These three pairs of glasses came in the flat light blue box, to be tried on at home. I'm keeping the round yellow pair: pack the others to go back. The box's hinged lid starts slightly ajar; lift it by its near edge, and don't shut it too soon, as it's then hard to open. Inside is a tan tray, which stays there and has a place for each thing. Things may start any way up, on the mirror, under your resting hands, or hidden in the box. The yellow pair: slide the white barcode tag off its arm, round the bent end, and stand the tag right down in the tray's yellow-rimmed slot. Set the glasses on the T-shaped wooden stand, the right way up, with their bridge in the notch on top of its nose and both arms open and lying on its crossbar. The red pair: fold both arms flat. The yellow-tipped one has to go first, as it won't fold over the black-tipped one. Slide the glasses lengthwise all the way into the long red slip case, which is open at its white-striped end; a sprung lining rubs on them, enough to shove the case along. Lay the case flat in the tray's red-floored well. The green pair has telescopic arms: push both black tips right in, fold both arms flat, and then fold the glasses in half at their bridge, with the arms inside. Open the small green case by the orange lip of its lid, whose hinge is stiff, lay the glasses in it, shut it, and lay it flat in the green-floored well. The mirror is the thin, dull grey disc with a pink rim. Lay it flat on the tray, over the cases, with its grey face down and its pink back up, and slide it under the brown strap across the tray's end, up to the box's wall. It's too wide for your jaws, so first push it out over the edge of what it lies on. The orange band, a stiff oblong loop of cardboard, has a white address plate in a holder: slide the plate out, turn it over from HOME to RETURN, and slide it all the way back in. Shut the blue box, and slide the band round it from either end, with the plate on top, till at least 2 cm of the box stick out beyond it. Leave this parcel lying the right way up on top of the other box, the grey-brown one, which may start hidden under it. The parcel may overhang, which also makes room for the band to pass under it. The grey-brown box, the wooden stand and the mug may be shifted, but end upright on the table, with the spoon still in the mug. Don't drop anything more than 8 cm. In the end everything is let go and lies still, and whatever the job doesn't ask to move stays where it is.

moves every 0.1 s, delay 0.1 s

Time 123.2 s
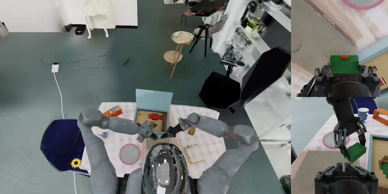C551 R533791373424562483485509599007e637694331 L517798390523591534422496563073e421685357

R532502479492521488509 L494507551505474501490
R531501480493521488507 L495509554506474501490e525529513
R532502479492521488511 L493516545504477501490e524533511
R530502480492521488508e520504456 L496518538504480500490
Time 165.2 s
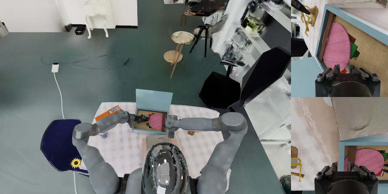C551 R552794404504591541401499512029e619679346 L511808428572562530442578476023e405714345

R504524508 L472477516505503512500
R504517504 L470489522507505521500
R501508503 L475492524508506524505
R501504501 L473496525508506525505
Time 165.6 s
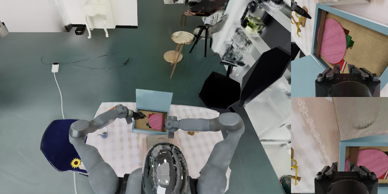C551 R553800406504591542401499512029e617682348 L502802432560574529426566485024e404706346

L472497526508507526505e516486514
L471496526508507526500e518488514
L473494527508506525500
L471494527508506525500
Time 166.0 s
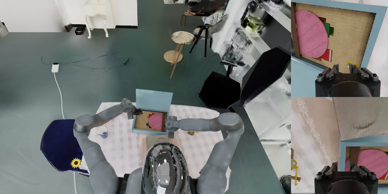C551 R553801407504591542401499512029e617683348 L491803440533588533406535501029e411700351

L474495524507505522500
L476495521506504519500
L483496516505502514500
L488496512504501508500
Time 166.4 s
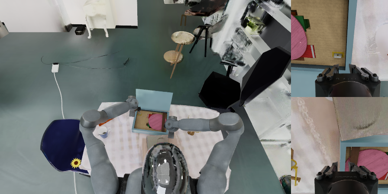C551 R553801407504591542401499512029e617683348 L482802448509591539401505512029e419696356

L492496509502500504500
L494495507
L496495506
L495495505
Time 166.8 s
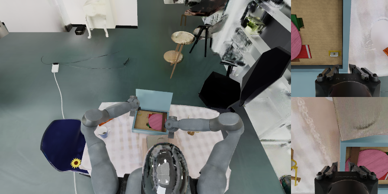C551 R553801407504591542401499512029e617683348 L481803449505591541401500513029e421695357

L495495505
L495496505
L496496505
L496496505
L495496505
L495496505
L495496505
L496496505
L496496505
L496497504
L496497504
L497497504
L498498503
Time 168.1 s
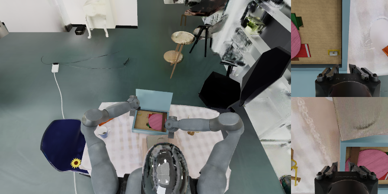C551 R553801407504591542401499512029e617683348 L480802450505591541401499513029e421695357

L499499501
L499499501
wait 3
R500509504 L499509506
R500518508 L498520511501499500500
R501522508 L499524509
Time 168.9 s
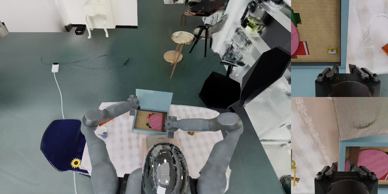C551 R553802408504590542401499511029e617683348 L480802452505591542401499512029e421695358

R501521509499500499500 L500520507
R501513506 L501510506
R501506503 L500506502
R501502501500500500471 L500503500500500500471
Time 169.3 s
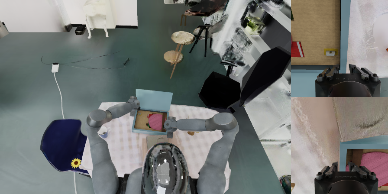C551 R553810411505591542401500511029e614688351 L480809455504590543401499511029e425700359

R500501500500500500471 L501503499500501500471
R500500500500500500482 L501502499500501500482
R500500499500500500489 L500502500500500500489
R500500499500500500490 L500502500500500500489
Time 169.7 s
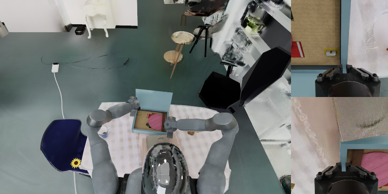C551 R553810411505591542401500511011e614688351 L480810455504590543401499512011e425699359

R501500500500500500490 L500502499500500500489
R501489500 L500491500
R500478501 L500480501
R499470504 L500471504
R499467506e510491492 L499468507e498479499
R500469503e511493492 L500471504e498479498
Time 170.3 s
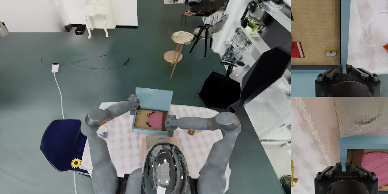C551 R554803411505591541401500511011e615684349 L480803454504591542401499512011e424696359

R499471502 L499471502
R501482490500498500490 L498483486501498500490
R503491479501497500490 L499492472501497500490
R504497478 L501499472
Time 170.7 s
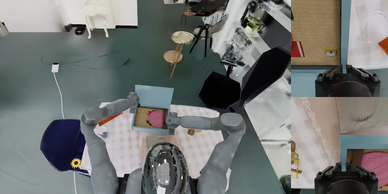C551 R554795409504591541400500510011e619682346 L479795451504590543400500509011e421690357

R504497478500497500490 L501498472500498500490
R504496477500496500490e516503488 L500497469501497500490
R504497478e515505489 L501498472501498500490
R503498476500498500490 L501498471500498500490
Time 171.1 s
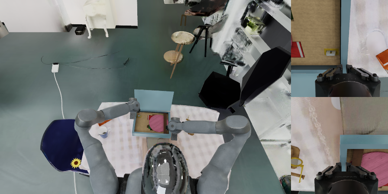C551 R555795399503591541400500506012e624682342 L479795438502590542400500506011e414688353

R503498475501497500490 L500497468500497500490
R504498478 L501498471
R504498477500497500490 L502499471501498500490e487507491
R505497476500496500490 L501498468501497500490e486509490
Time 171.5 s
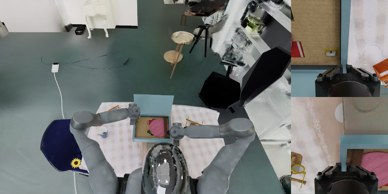C551 R556796390501591541400500502012e629683339 L479795426500591542400500502011e409688350

R504498477 L502499471
R503498477500498500490e513506489 L502499471500498500490
R504498475501497500490e515508487 L501498468501497500490
R503499476 L501499470
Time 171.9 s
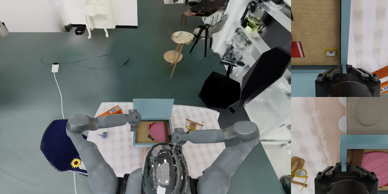C551 R558795380500591542400501498011e633683335 L479795413499590543400500498011e405690347

R503499476500497500490 L501500470500498500490e491508493
R504498477500497500490 L501499471500497500490e492509494
R504498477500497500490 L502500472
R502498488 L501498485
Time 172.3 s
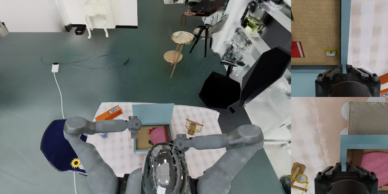C551 R559796371498591541400500494011e636685331 L479796401497591542400499494011e401692344

R501499490 L501500488501499500490
R502499491500499500490 L500500487
R502500489e506506493 L500501486500499500490
R501500492e506506494 L500501489
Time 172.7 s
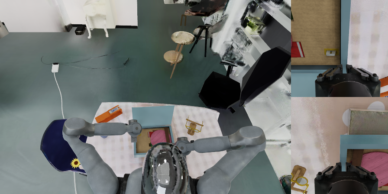C551 R559796366497591541400500492011e638685329 L479796395496590542400500492011e400693343

R501499493500499500490 L500501492
R501499495 L500500494500499500490
R501501498 L500502497
R500503499 L500504499e504496503
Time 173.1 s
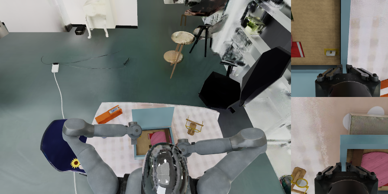C551 R560797364496591541400500491011e640687327 L479796391496591542400500491011e400693343

R500505499 L500505500e504495504
R500503500 L500503502
R500503501 L500503501
R500501501501500500517 L500502501501500500517
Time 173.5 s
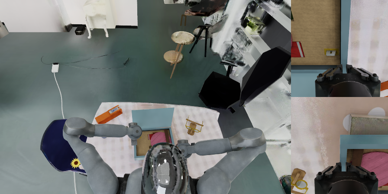C551 R560798363496591541400500491012e639688328 L479798391496591542400500491011e401692344

R500501501501500500517 L500501501501500500517
R500500500500500500514 L500501500500500500514
hold
hold
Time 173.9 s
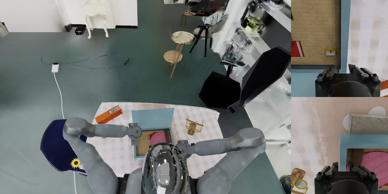C551 R560798364496591542400500491027e639688327 L479798391496590543400500491027e401692344

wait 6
R501486497499501501500 L498486496500498499500
R503472494498502502500 L496471491499496499500
R506471509494508508488 L487470488499488495540
R509479522489514513488 L479479485498480492540
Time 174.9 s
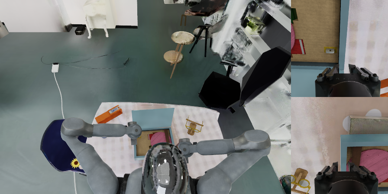C551 R560793361494593537400496494026e643686322 L477792389495591541401502485033e398690341

R515481535488519515483 L472487485496475491539
R516482535487519515489e514507473 L473488490497474490520
R517482536487519515487e510509481 L470492502497473490509
R516484535487519515493 L470495511496474490500
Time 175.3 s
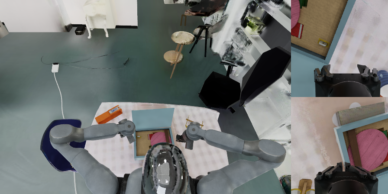C551 R565786370480596520405476520004e649685309 L466787383494594533414512450076e389691330

R516485534487519515500 L468498524496473490500
R515486533486519515500 L467502529496472490500
R512486533486519514500 L466504537497472490500
R510487532486518514500 L466505540497472490500
